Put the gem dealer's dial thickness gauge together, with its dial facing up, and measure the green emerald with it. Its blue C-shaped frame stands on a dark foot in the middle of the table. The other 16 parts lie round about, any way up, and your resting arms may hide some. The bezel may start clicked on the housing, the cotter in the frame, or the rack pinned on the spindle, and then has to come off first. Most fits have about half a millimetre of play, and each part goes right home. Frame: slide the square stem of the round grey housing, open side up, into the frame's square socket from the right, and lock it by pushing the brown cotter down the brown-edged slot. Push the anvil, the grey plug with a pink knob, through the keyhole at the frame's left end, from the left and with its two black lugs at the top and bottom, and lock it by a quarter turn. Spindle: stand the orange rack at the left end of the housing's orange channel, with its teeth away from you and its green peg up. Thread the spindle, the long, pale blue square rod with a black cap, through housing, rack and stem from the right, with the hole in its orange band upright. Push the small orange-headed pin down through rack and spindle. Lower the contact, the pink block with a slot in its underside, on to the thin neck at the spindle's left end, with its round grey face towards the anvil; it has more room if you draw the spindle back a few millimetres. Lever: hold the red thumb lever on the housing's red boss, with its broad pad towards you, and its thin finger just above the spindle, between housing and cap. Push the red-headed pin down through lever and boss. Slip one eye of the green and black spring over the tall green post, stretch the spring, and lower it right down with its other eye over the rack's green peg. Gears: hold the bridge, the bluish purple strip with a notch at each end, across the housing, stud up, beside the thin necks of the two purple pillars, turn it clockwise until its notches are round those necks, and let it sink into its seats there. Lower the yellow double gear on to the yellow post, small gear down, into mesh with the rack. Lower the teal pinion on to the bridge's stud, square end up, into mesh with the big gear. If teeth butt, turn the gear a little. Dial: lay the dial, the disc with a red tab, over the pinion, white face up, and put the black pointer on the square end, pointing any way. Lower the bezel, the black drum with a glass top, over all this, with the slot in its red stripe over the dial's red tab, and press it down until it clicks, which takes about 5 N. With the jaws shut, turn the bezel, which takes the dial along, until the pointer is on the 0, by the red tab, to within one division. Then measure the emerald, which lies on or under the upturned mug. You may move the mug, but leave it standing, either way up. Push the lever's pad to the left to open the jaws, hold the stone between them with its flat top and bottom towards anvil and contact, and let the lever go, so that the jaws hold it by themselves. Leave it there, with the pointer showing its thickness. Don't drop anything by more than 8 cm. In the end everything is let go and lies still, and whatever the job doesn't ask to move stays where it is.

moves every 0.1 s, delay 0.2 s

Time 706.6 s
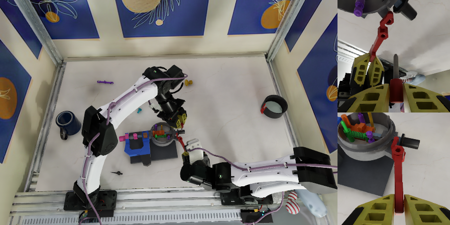C559 R512721332467556576592503539008 L508701350544584468563496577012

R499501500502501502493 L497524496495500504490
R498498500502501503493 L498521497495500503490
R498498500502501503493 L498519497495500504490
R499498500502501503493 L498517497495500503490
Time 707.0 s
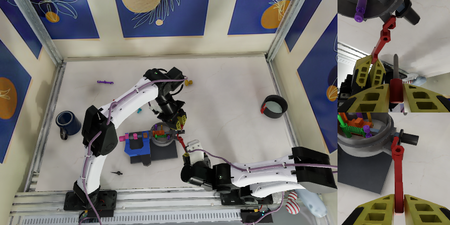C559 R513723332467557576592502539008 L508703350543584467563497578012

R499498500502501503493 L498517497495500503490
R499497500502501503493 L498517497495500503490
R499497500501501502493 L498516497496500503490
R499497500 L499513498496500502490
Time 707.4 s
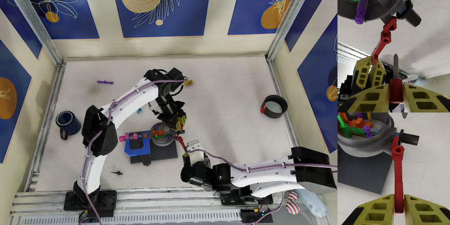C559 R512723332467556576592502539008 L508704350543584467563498578012

R499498499 L500508499
R499499499 L501503500
hold
L501498498
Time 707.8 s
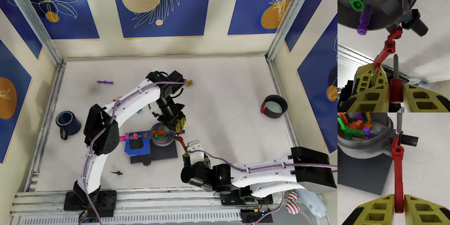C559 R513723332467555577593503538008 L507708349541584465563502578012

L501498498
L501498499
L500499499
hold
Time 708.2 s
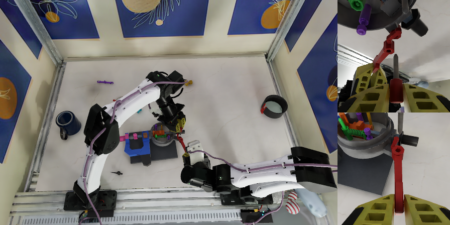C559 R512723332467555577593503538008 L507708349541584464563503578012

R498499501
R497499502
R497499503
R497499504
R497499505
R497499506
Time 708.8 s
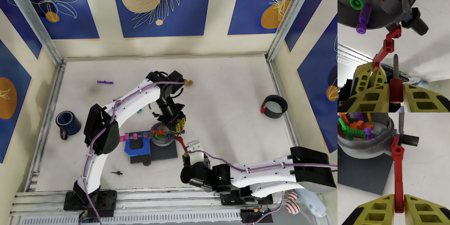C559 R512723332467555577593503538008 L508708349541584464563503578012

R497500507
R497500506
R497501505500497499493
R497502505499497499493
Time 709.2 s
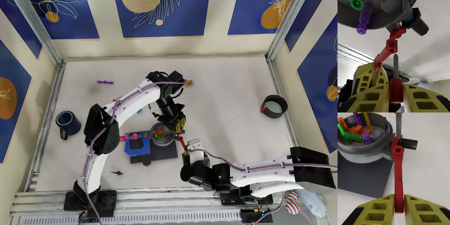C559 R512722333467554578593505536008 L507708349541584464563503578012

R498503505499497498493
R499505504498497498493
R499505502498497498493
R499506501498497497493
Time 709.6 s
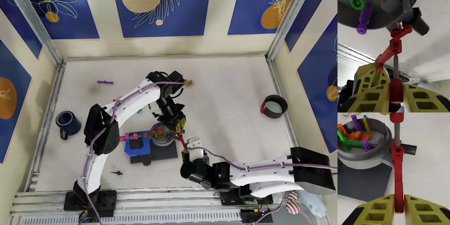C559 R511721335467553578593505536008 L507708349541584464563503578012

R499506500498497497493
R500506500498497497493
R499505499498497498493
R499505499498497498493
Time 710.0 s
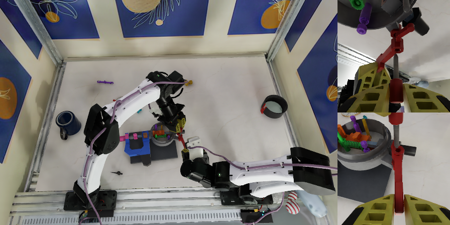C559 R511721336467553578593505536008 L507708349541584464563503578012

R499505499499497498493
R500504499
R500503499
hold
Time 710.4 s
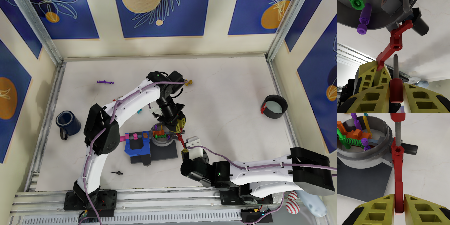C559 R511722336466554577593504537008 L507708349541584464563503578012

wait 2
R500500501 L500500500
R499500501 L501502501
R500500501 L500503501
R500501501 L500504501
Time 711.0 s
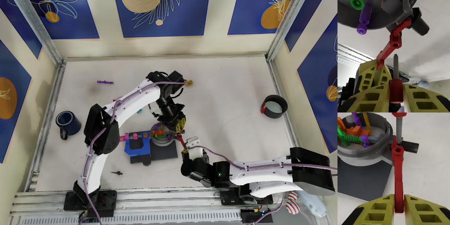C559 R511723336466554577592503538008 L507708349541584464563503578012

L501505501
L501504502
L502504503
L501504502
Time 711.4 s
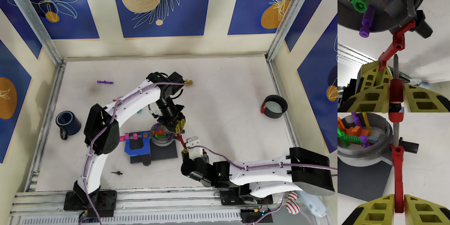C559 R511723336466554577592503538008 L507709349540584463563504578012

L501502503
L501501502
L502498503
L502498503
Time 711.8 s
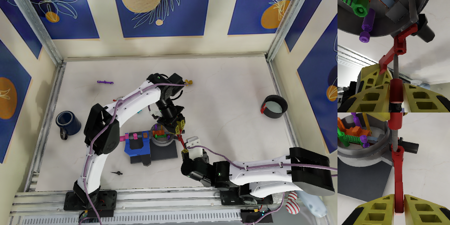C559 R511723336466554577592503538008 L507711348540584463563505578012

L502498503
L502498503
L501498503
L501498502
L501498501
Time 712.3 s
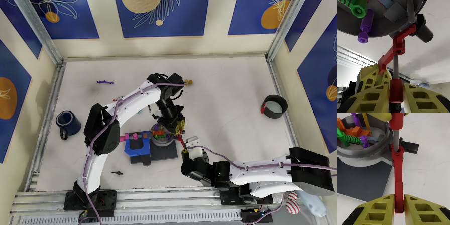C559 R511723336466554577592503538008 L507711349541584463563504578012

L501498501
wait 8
L501499501502500501490
L501499501503500502490
L502499500504500502490
L502500499504500503490
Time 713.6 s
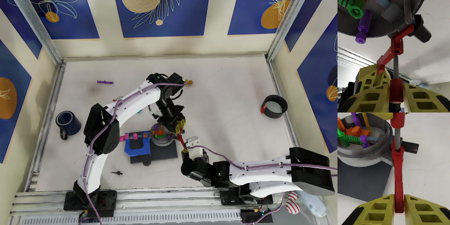C559 R511723336466554577592503538008 L507711349541584464563503578012

L501500500504500502490
L501499499503500502490
L501499498503500502490
L501499498
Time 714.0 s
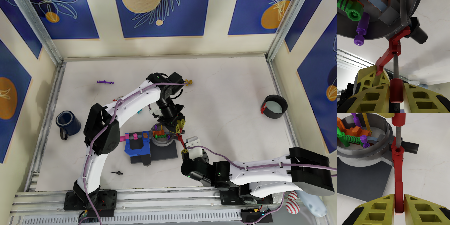C559 R511723336466554577592503538008 L507711350541584465563502578012

L501499498
L501498498
L501498499
hold
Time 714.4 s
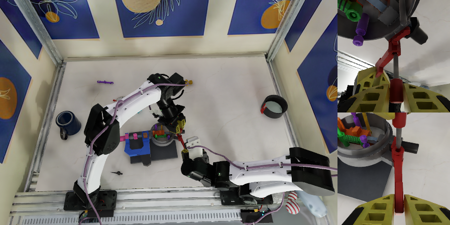C559 R511723336466554577592503538008 L507711350539585466563502578012

hold
hold
hold
hold
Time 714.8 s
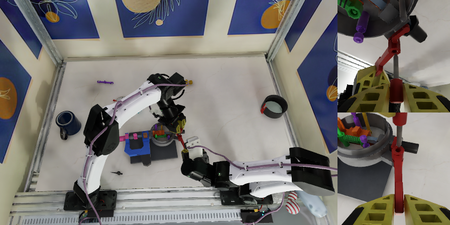C559 R511723336466554577592503538008 L507711350539586467563501578012

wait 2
L500502499
L500502499
L500503498
L499503497
L498503497
L498503497
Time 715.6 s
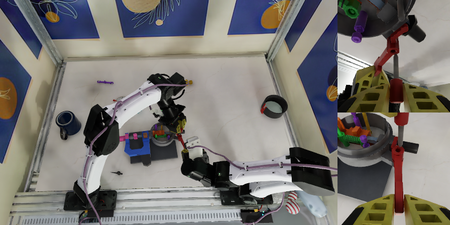C559 R511723336466554577592503538008 L508711350539586468563500578012

L498503498
L498503498
L498503498
L498502498
L499501498
